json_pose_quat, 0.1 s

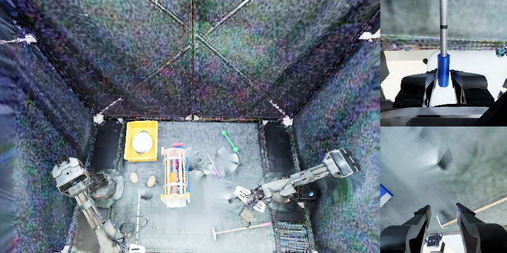R -81 -229 122, -14 35 -92, -52 -82 -24, 32. L -316 238 125, -14 -16 -98, 6 -99 15, 18. Camera -225 -6 1236, 45 2 -89, 2 -100 -1
{"right": {"position": [-0.081, -0.229, 0.122], "rotation": [0.156, -0.948, 0.253, 0.115], "gripper": 0.032}, "left": {"position": [-0.316, 0.238, 0.125], "rotation": [0.080, 0.994, 0.025, -0.073], "gripper": 0.018}}

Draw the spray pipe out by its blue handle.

{"right": {"position": [-0.088, -0.238, 0.118], "rotation": [0.145, -0.961, 0.208, 0.113]}, "left": {"position": [-0.303, 0.267, 0.116], "rotation": [0.058, 0.995, 0.015, -0.083], "gripper": 0.000}}
